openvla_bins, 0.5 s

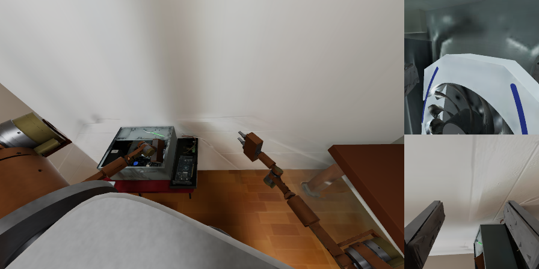R 235 10 840, -45 -58 68, 12 71 69, 44. L -282 150 1043, 23 32 92, 2 94 -33, 84. Base. Head 23 49. Camera 919, -4 -67 -75

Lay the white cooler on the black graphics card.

128 128 128 128 128 128 134 129 128 128 127 128 128 111 128 128 128 128 128
